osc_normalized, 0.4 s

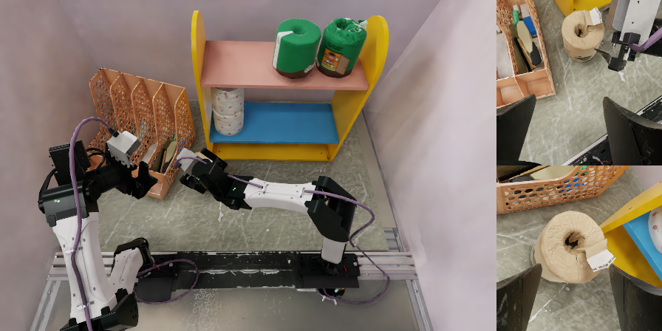R 284 116 164, 75 51 -42, 66 -61 43, 75. L 191 257 298, 70 -49 -52, -56 -83 2, 75. Camera -175 -5 946, 52 -3 -86, -1 -100 3

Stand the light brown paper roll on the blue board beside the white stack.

[0.005, 0.035, -0.025, 0.043, 0.039, -0.004, -0.64, 0.000, 0.000, 0.000, 0.000, 0.000, 0.000, -0.69]
